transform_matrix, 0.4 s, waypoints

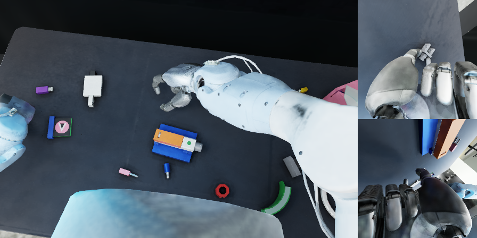R 512 47 49, -20 39 -90, -95 -29 9, 39, tips -56 -69 199, -52 -115 199, -27 -76 98, -7 -80 92, 11 -87 83. L 427 440 18, -7 52 -85, 99 14 0, 26, tips -47 79 196, -47 115 197, -22 76 100, -3 78 94, 16 85 83. Camera 201 -15 773, 33 2 -94, 5 -100 0
right matrix: 0.221 -0.954 -0.205 0.512 -0.875 -0.286 0.390 0.047 -0.431 0.093 -0.898 0.049; gripper: 0.039; thumb: -0.056 -0.069 0.199; index: -0.052 -0.115 0.199; middle: -0.027 -0.076 0.098; ring: -0.007 -0.080 0.092; little: 0.011 -0.087 0.083
left matrix: -0.123 0.990 -0.074 0.427 0.844 0.144 0.516 0.440 0.522 0.001 -0.853 0.018; gripper: 0.026; thumb: -0.047 0.079 0.196; index: -0.047 0.115 0.197; middle: -0.022 0.076 0.100; ring: -0.003 0.078 0.094; little: 0.016 0.085 0.083

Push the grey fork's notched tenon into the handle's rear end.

right matrix: 0.221 -0.954 -0.204 0.512 -0.876 -0.286 0.390 0.047 -0.430 0.093 -0.898 0.049; gripper: 0.041; index: -0.052 -0.114 0.199
left matrix: -0.120 0.990 -0.078 0.426 0.841 0.144 0.521 0.441 0.527 -0.003 -0.850 0.015; gripper: 0.011; thumb: -0.043 0.087 0.192; index: -0.043 0.105 0.193
